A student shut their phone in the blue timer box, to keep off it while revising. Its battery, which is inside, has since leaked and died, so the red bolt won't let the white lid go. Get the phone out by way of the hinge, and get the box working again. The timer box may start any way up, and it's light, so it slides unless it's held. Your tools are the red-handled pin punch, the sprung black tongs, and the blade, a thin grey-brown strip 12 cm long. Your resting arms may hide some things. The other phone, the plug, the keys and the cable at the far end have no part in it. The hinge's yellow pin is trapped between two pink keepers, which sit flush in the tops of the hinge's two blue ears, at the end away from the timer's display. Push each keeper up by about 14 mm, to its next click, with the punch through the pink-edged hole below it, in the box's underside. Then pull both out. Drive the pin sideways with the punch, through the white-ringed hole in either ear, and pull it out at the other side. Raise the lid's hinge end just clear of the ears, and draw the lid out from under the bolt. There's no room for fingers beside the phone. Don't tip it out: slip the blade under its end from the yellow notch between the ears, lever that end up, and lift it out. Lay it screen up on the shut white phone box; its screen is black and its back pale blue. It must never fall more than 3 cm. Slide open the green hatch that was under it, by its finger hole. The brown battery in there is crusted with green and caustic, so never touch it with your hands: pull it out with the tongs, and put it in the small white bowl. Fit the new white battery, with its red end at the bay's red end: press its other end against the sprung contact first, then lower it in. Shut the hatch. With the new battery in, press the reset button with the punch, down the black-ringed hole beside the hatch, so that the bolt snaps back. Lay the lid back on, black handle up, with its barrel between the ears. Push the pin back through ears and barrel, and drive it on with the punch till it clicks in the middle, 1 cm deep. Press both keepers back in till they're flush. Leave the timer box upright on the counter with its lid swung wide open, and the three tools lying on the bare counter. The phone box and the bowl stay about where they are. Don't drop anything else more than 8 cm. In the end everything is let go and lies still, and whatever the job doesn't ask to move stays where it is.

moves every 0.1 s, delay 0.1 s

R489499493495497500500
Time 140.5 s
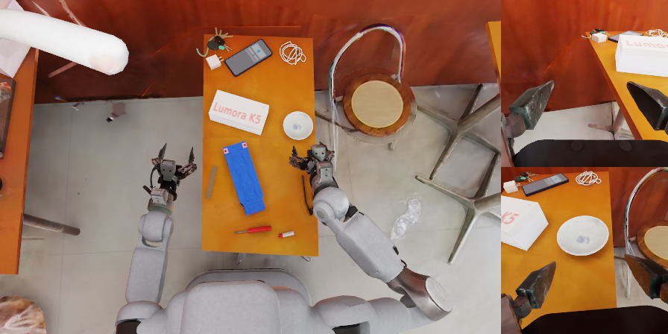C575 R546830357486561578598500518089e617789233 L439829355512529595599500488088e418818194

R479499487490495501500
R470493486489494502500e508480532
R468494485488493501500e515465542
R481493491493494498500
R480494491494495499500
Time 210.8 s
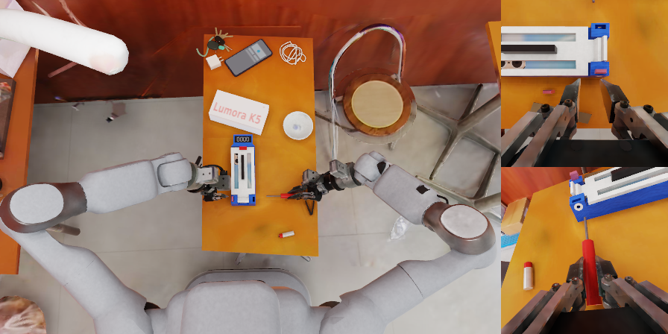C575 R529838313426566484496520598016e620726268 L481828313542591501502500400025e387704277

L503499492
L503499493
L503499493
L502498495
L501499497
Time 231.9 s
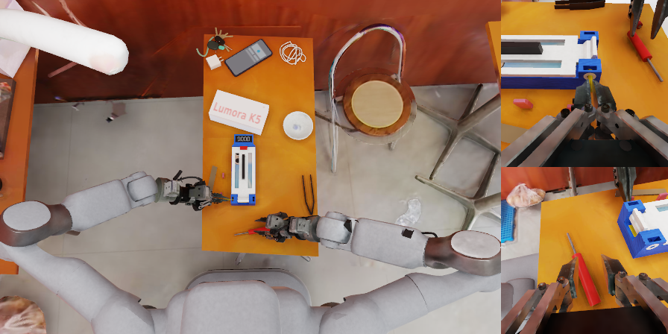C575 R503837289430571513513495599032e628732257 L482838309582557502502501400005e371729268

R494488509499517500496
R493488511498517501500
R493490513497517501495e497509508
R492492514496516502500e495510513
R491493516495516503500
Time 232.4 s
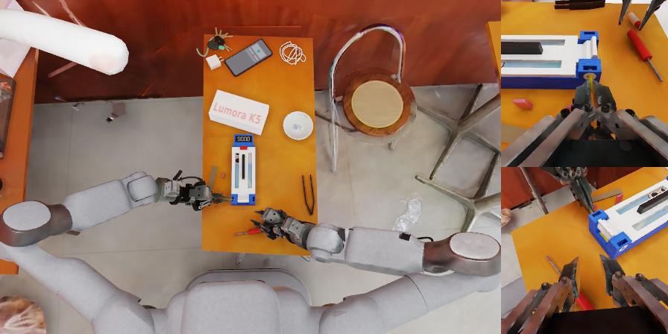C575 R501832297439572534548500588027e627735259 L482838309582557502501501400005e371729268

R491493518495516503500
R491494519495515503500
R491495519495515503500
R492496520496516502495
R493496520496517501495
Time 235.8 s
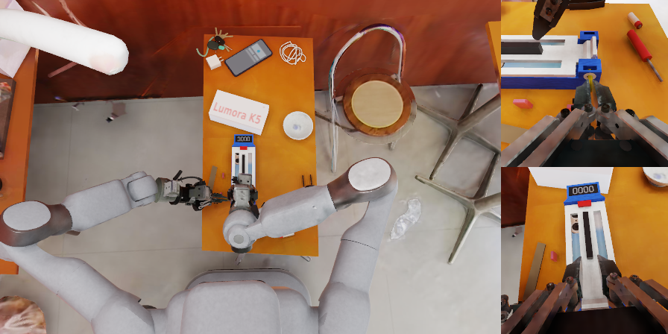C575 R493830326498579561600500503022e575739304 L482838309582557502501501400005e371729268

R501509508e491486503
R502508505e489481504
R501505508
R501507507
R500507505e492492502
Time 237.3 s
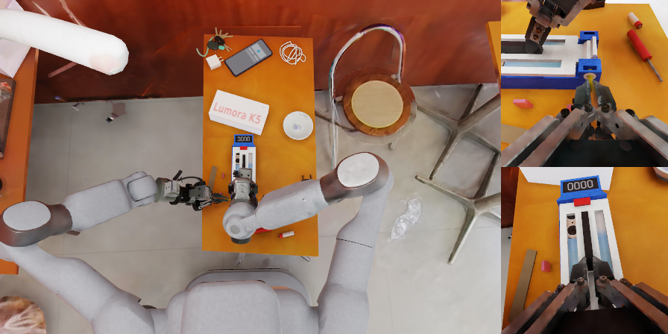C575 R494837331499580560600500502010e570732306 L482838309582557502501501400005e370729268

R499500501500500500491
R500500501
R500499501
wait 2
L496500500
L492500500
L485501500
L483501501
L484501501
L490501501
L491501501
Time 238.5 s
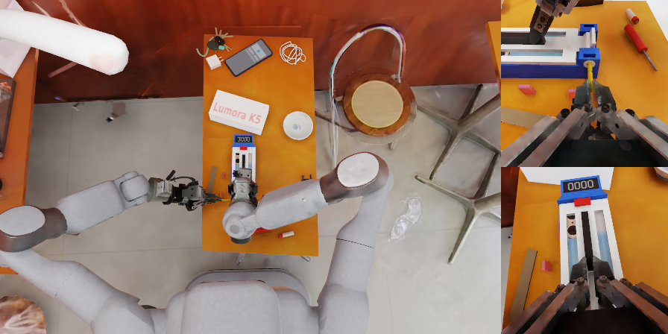C575 R493837331499580560600500502010e569732306 L476838309583556501501501400005e369729265

L491500501
L490501501
L491501501
L490501501
L490500501
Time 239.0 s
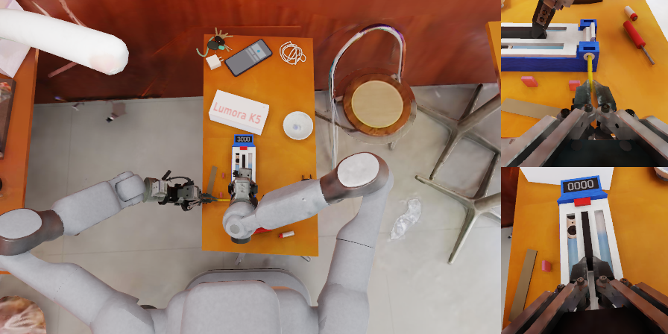C575 R494837331499580560600500502010e570732306 L472838308582557501501500400005e367729263

L494500502
L497500504
L498500503e497503496
L498500503e497503496
L498499503
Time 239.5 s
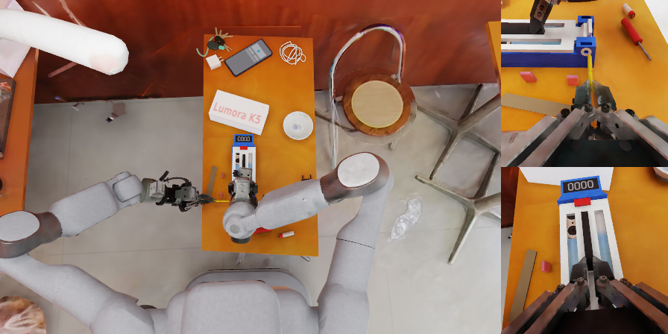C575 R494837332499580560600500502010e570732306 L471838308582557501501500400005e366729261

L498499503
L498500503
L499500504
L499500504
L498500503
L499500503
L499499503
L499499503
L499500503
L499500503
L499499503
L499499503
L499500503
L499500503
L499499503
L499499503
L499500503
L499500503
L499499503
L499499503
R500498500498500500491 L500491501
R500496500495500500491 L501482499
R500494501493500501491 L508484491
R500494501493500501491 L514491482
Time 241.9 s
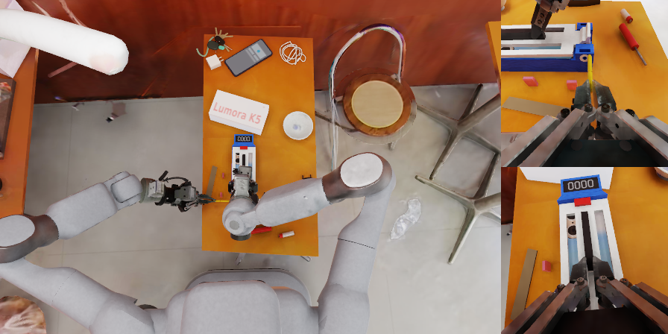C575 R494836332499582557600499502010e571731305 L472834307582557501501500400005e365728259

R500495501494500500491e504488498 L518501474
R499496500495500500491e501489498 L519507473500499500495
R500497500496500500491 L518510472e497512497
R500498496 L515514475e499514500
R500499492 L512516483
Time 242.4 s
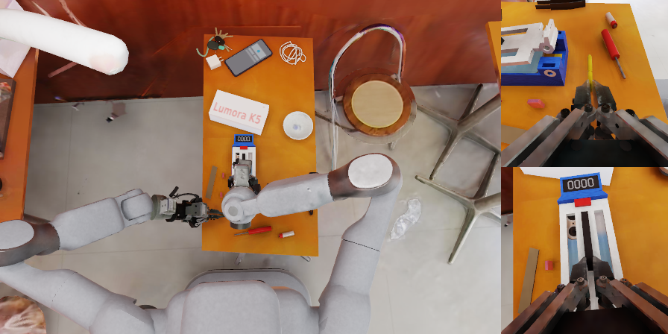C575 R494834332500587549600500501010e574727304 L481837293582557502502501400005e364731258

R499500491 L507511491
R499499491 L503512497
R499498491 L501515501
R499498490 L499516501
R498499493 L499509502
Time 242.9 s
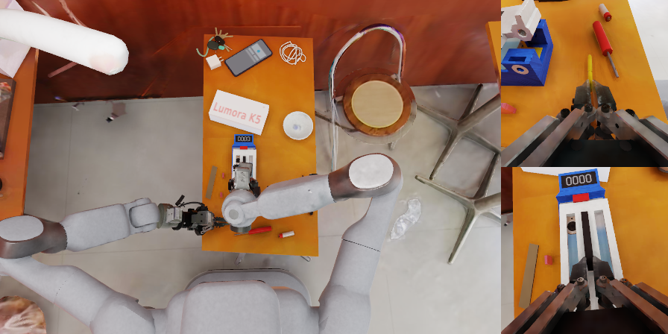C575 R494833329500587549600500501010e574727304 L484844290582557501501500400005e366735261

R498496495 L499504503
R499494496500499500491 L499502504
R499492496 L499501504
R500493495501500500491 L499501504
R500493496 L499501503
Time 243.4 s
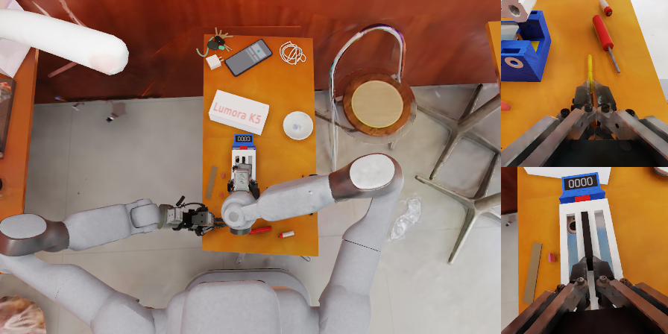C575 R494830328500587550600500501010e574726304 L484846290582557501501500400005e366736262

R499494495 L499501503
R499496496 L499501503
R499499496 L499501504501499500514
R500500497e498495500 L499501504501499500510
R500500497e498495500 L499500502500499500507
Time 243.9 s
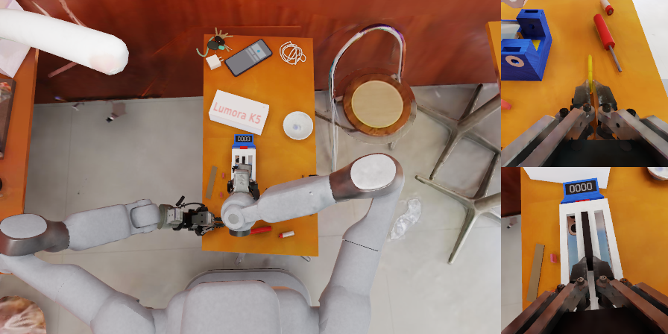C575 R494828328500586550600500501010e574724304 L484846290582557502502501400013e366736262

R500501497 L499500502
R500502496 L499500502
R500502496 L499500502
R500502496 L499500502
R500502496
R500502496
R500502497
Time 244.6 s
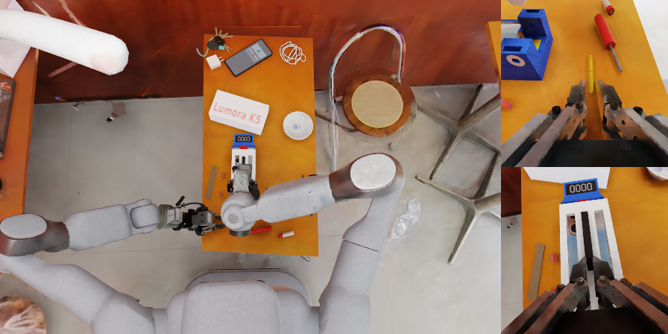C575 R494828327500586550600500501010e574723303 L484846290582557502502500400014e366736262

R500501498
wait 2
R514499495502500500491 L499492503501502501500
R528497490 L497485505503504502500
R524499491501500500491 L499487504503503501500
R524499493502500500491 L499493503504506503500
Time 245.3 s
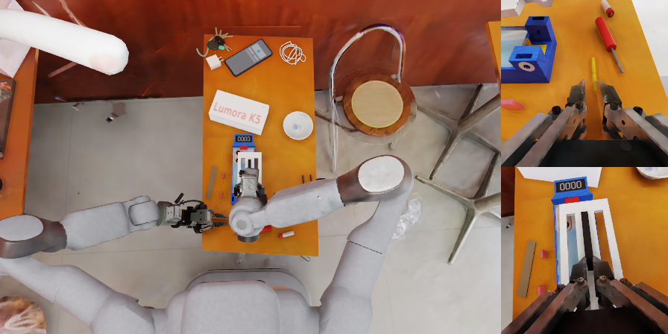C575 R501827324499585552600500501010e580722301 L483842292581558502500503400014e366733261

R530500490503500500491 L497495503506511506500
R531502489 L498494506507510505500
R526509489501500500491e515494491 L497495508508511505500
R524514492502500500491e511498494 L495496507509514508500
R521525492502500499491 L496495511510514508500
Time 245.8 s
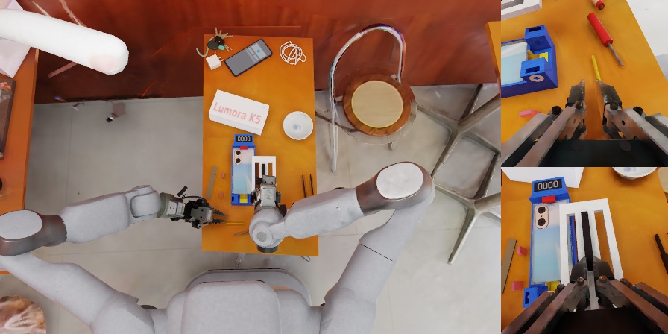C575 R513830321498583556600501502010e588721297 L480841294573568494478514403014e368728264

R515533494502500499491 L496494511510514507500e507491509
R509527493 L497497506506509505500e504496504
R505523497e500522503 L498497508506509505506
R501522501501500500491e501526503 L495498508508513507506
R503518499 L495496512510515508506
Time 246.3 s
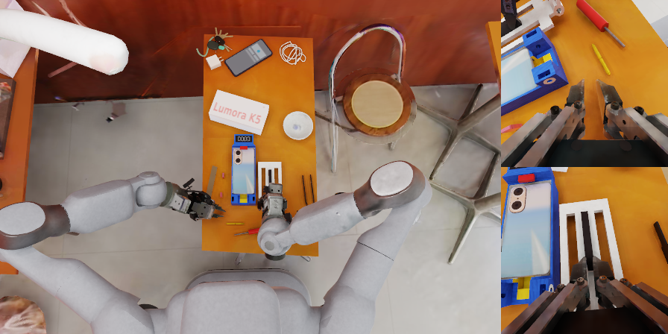C575 R516842320498581559600500503010e588727298 L478839299563577489456523413018e372723269

R503510499 L495496511510515508500
R501503501500501500514 L496496510510515508500
R501502501500501500513 L495497510510515508500
R500501501500500500511e505508497 L495497510510515508500e510491508
Re506509497 L494497511510515508500e510492508
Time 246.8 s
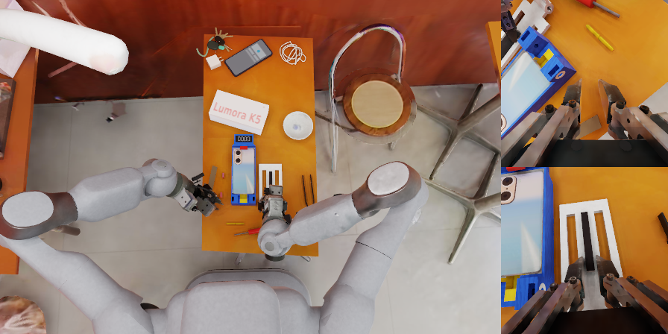C575 R517844319498581558600500503021e588731299 L474838304547588489431528433021e379716274

L496496510510515508505
L496497510509515508505
R501500502 L495497509509515508505
R501500502 L494498510510515508500
L495497509510515508500
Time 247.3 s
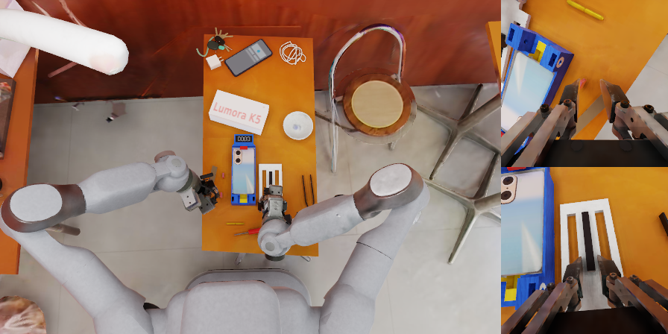C575 R517844319498581558600500502022e590733298 L471837310531595496412527460026e385710278

L495498508509515509500
Re504506498 L494499508509515509500
Re504506498 L494499508509515508500e509495505
L493499507509515508500e507496504
L496498508509515508500
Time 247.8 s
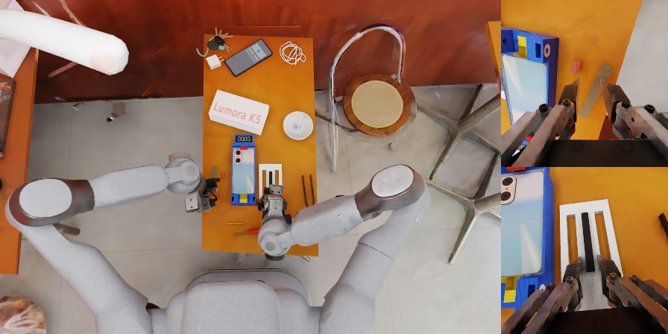C575 R517844319499581558600500502022e590734297 L467836315517598506403517486027e390706281

L496499507509514508500
L495500507508513507500
L496501503505509506500
L497501503504506504500
L497502504504506504500
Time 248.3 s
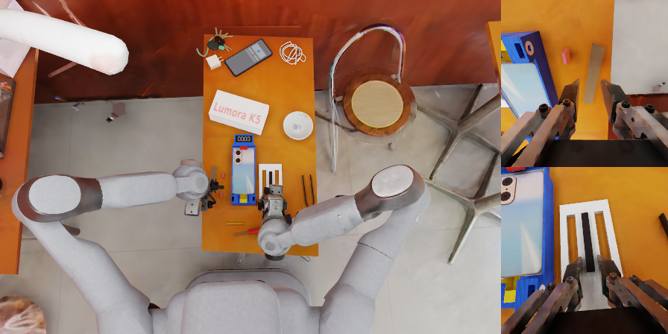C575 R517844319499581558600500502022e590734297 L465836320507598517401506509027e395703283

L496504504503506504500
L496504505503507504500
L497503503502505503500
L499502500
Le498503500
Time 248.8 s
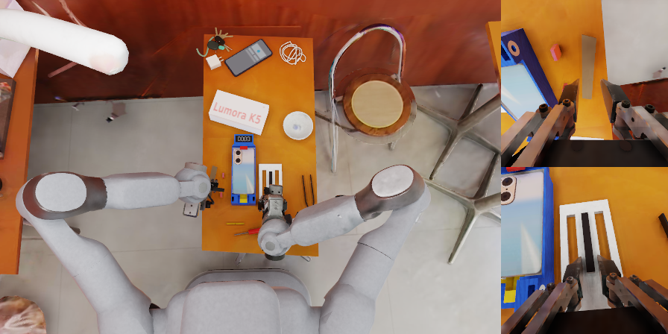C575 R517844319499581558600500502022e590734297 L464836322504598521402500518027e397702284

Le497503500
hold
hold
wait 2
R501492501500497500500 L501509501
R501485502499493501500 L503518502500499500500
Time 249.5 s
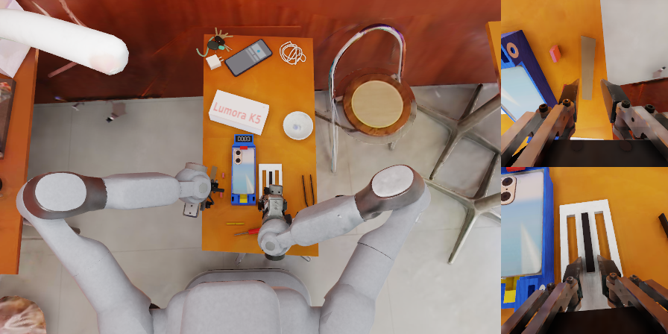C575 R517843320498582558600500504022e593733295 L464838322504598522402500518027e398704285

R500486503497488501500 L502520502
R501491503496484501500 L500516502
R503493503497482501500 L500514503
R505494503497482500500 L501514503
R505495503497483500507 L500510502
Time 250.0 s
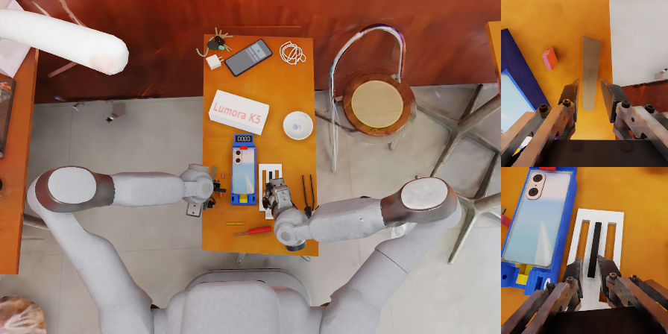C575 R515839320479585548594503535022e605724286 L465846323504598521402500517027e400709289

R505494507498483500507e522490475 L500505501
R505494508498483499511e518493478 L500502500500500500472
R504494508499483498507 L500502500500500500472
R504494508500483498510 L499502500500500500482
R504495507499483498507 L499502499500500500482
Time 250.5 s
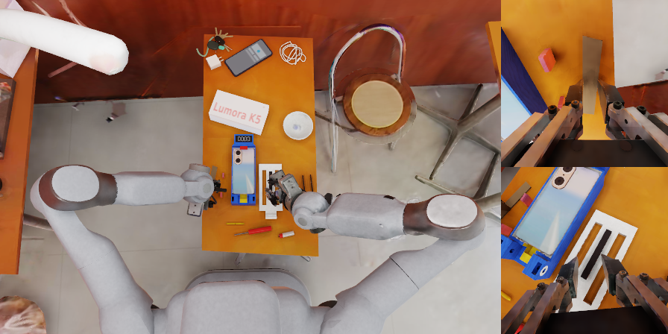C575 R515837322467587537578503562034e613719277 L465847324504598522401500517018e400710290

R504496507499483497510 L499502499500500500482
R504495509500483496507 L499502499
R503496508501482496510 L499502499
R503495508501482496507 L499502499
R504496506501482496510 L499502498
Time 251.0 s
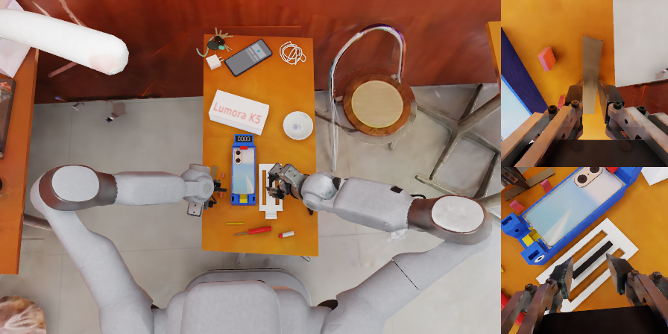C575 R516834324461589523550500587049e611712276 L465847324504597522402500517018e400710290

R503496507502482495507 L499501498
R503497507502483495510e480477511 L499501499
R502496507502482495508e477476512 L499502499
R504496507502482494510 L499502499
R503496507502483494507 L499501498
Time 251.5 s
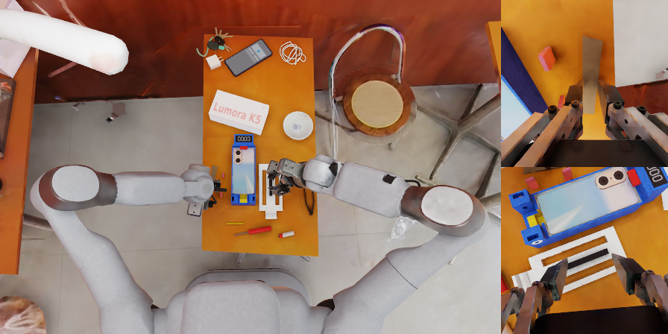C575 R517832327463592513518493598062e604703279 L465847324504597522402500517018e400710290

R502497507503482494510 L499501498
R501497507503482494507 L499502499
R502497506502482494510 L499502499
R502496506503482494507 L499501498
R502496506503483494510 L499501498
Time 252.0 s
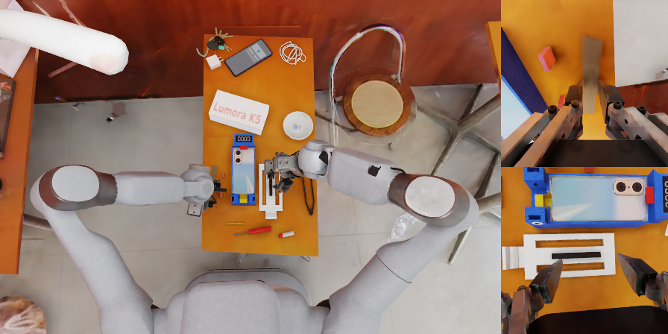C575 R517831330469595506483488598076e595697284 L465847324504597522402500517018e400710290

R501497505503482494507 L499502499
R502497506503482494508 L499502499
R502497505503482494505e487495506 L499501498
R502496505503482494500e487496505 L499501498
R499496505502483494500 L499502498
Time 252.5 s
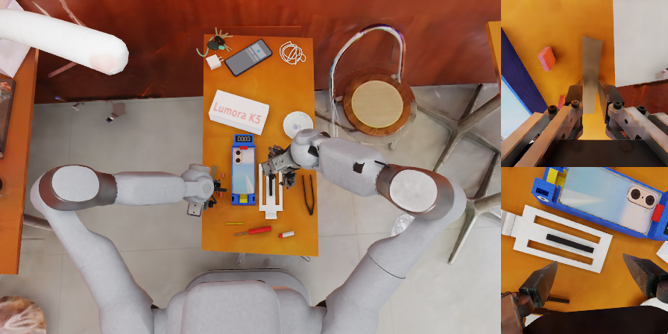C575 R518829332478597503451486586086e587693286 L465847324504597522402500517018e400710290

R500496505503482494500 L499502499
R500496506503482494500 L499501498
R501496505503482494500 L499501498
R501496505503482494500 L499502499
R501496504503482494500 L499502499
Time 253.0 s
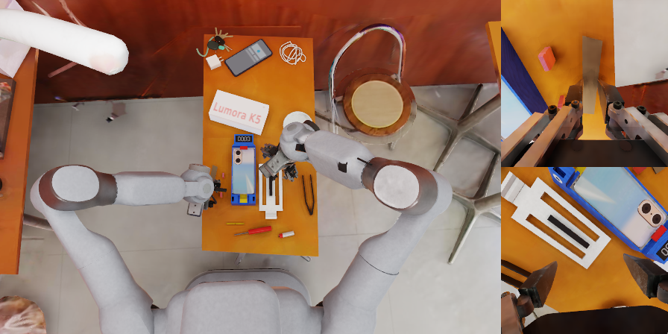C575 R518828335487599503424488564086e579690289 L465847324504597522402500517018e400710290

R502497505503482494500 L499501498
R502497505503482494500e492498502 L499501498
R503497505503482494500e493499502 L499502499
R499496504502482495500 L499502499
R499496503502482495500 L499501498
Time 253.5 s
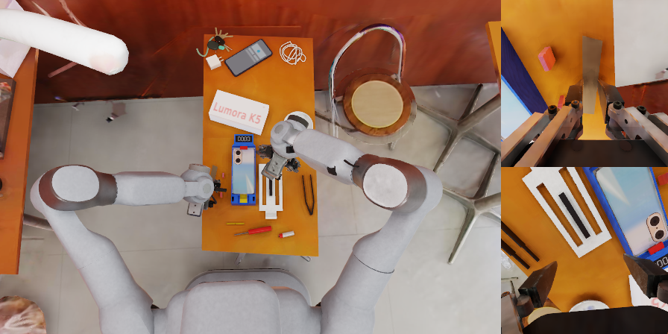C575 R519826337496600506406494534086e574689289 L465847324504597522402500517018e400710290

R500496505503482496500 L499501498
R500496505503482496500 L499502499
R500496504503482496500 L499501499
R500496504503481497500e505503500 L499501498
R500498500501489498500e507504501 L499502498
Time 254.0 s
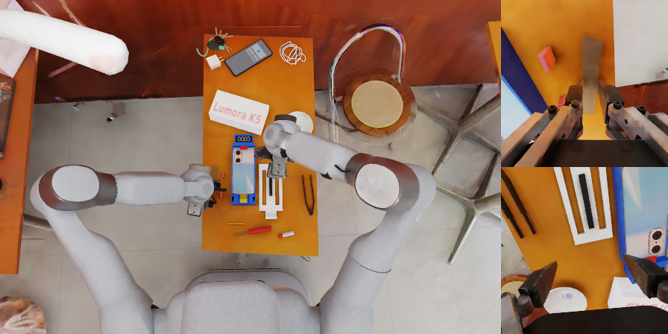C575 R519824341500599511400500504086e571687290 L465847324504597522402500517018e400710290

R498501497 L499501499
R499501497 L499501498
R500501497 L499502498
R500500498 L499501499
R500500498 L499501498
R500500498 L499501498
R500500498 L499501499
R500500498 L499501499
L499501499
L499502498
L499502498
L501490496
L502479494498499500490
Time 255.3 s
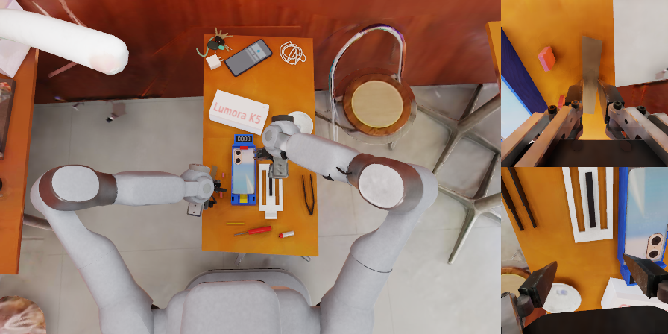C575 R519824341500599511400501498086e572688290 L465847324504598522401500517018e400709289

L512472487497498500490
L520472479496497500490
L524479473496498500490
L523484474496498501490
L523487472496498501490
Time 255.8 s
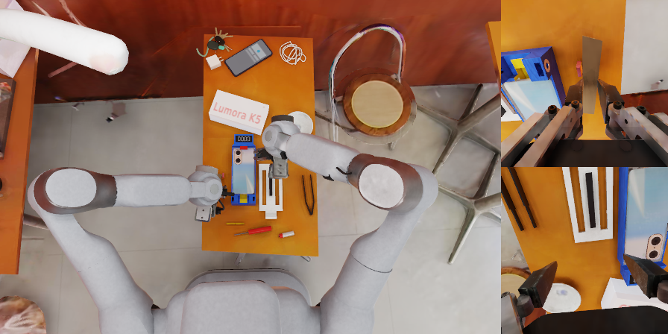C575 R519824341500599511400501498086e572688290 L473835311501599512401500511018e403703288

L516491485e505501503
L515493483497499500490e504504504
L519493476495497500490
L524491473496497500490
L515494483
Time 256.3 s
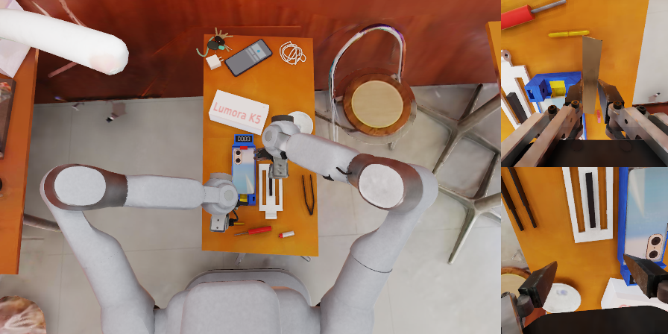C575 R519824341500599511400501498086e572688290 L481832302500600507400500506018e408703291

L515495482498499500490
L518495476496498500490e508510508
L520494474496499500490e508513509
L515496481497499500490
L513498485497499500490
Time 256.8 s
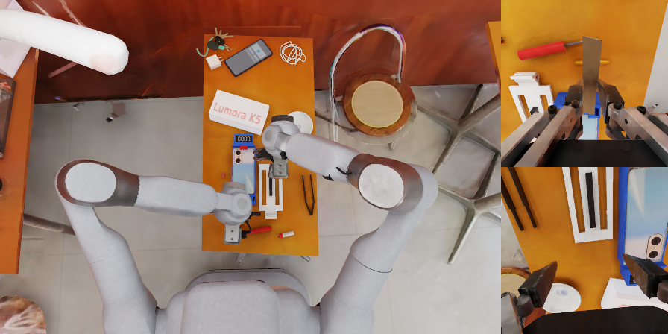C575 R519824341500599511400501498086e572688290 L490829290500600500400500502018e413707294

L512500487
L510500490499499500490e503513506
L506503497e498517505
L504506502498499499490
L502506505
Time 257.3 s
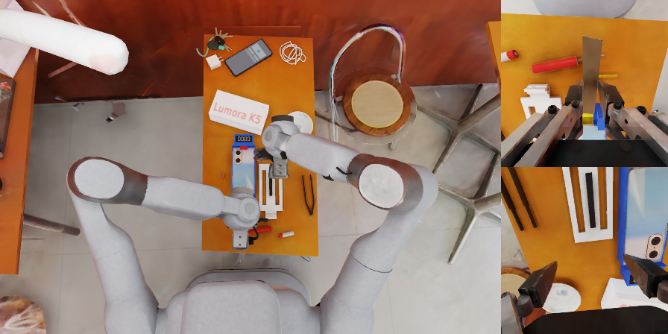C575 R519824341500599511400501498086e572688290 L493831286500600497400500501018e415711297

L501505506
L500505505
L501505505499499500490e495515503
L501505504e495517503
L502502502
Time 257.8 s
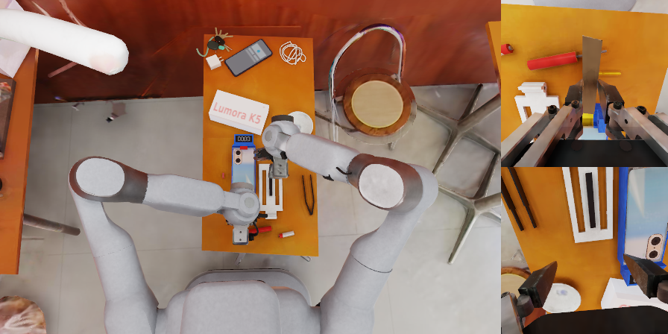C575 R519824341500599511400501498086e572688290 L493833289500600496400500500018e414715298

hold
L501499501
hold
L501502507
L501504512498500500490
L500506514
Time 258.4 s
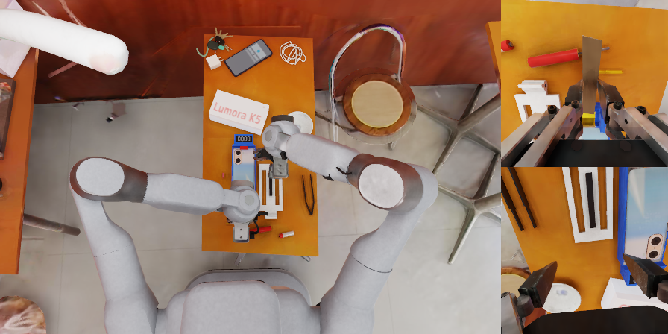C575 R519824341500599511400501498086e572688290 L494834291500600494400500500018e413718298

L499506515498499500490
L499505511497500500490e495515502
L500503509e495516501
L502502507498499500490
L501502507497499500490
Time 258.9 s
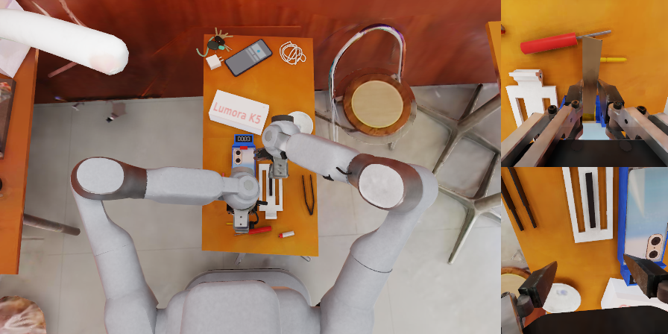C575 R519824341500599511400501498086e572688290 L493836296500600491400500500018e412722299

L501502507497500500490
L501501507497500500490
L501500506496500500490
L501500506496500500490
L501501506497499500490
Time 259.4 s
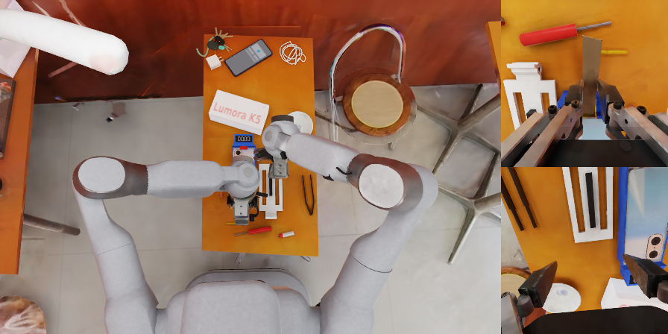C575 R519824341500599511400501498086e572688290 L493837299500599485400500500018e412724299

L501501506497499500490
L501500506496500500490
L501500506496500500490
L501502504503500500490
L501504500510500500490
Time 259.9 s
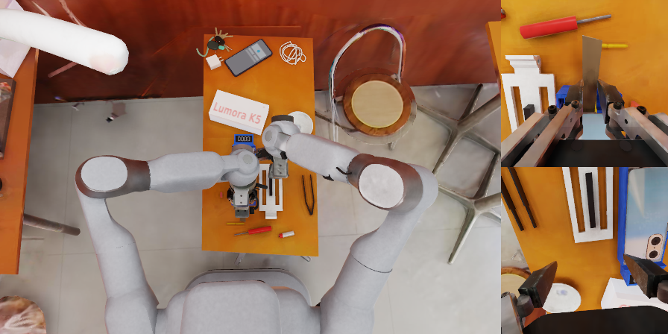C575 R519824341500599511400501498086e572688290 L493838303500598482400500498018e413726299

L501504494511501500490
L499503495511501500490
L499503495511501500490e496504499
L499503495511501500490e497507500
L501504494510500500490
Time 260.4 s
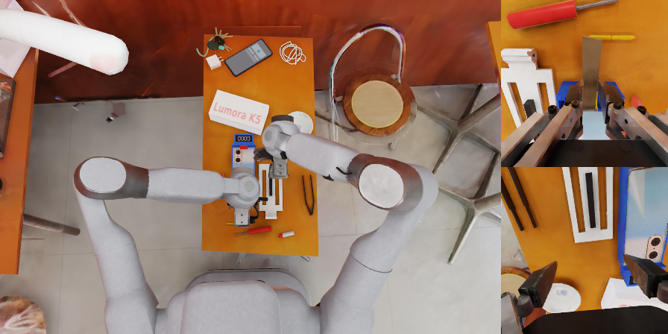C575 R519824341500599511400501498086e572688290 L493840303500600504400500499018e413725299

L500503494510501500490
L500500495511501500490
L500497496511501500490
L501493498506502500490e500502500
L500491498e495503499
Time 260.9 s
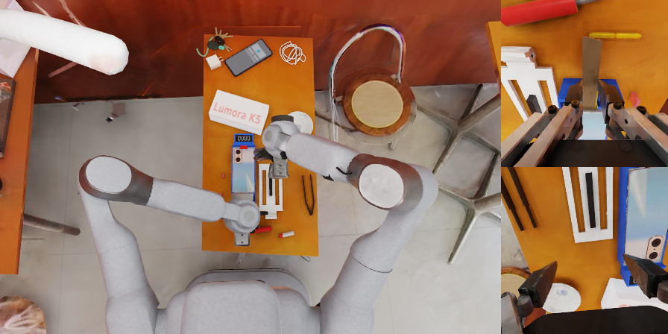C575 R519824341500599511400501498086e572688290 L493839302499598521400499499018e415725300

L501489501
L501489502
L501492502
L501497501
hold
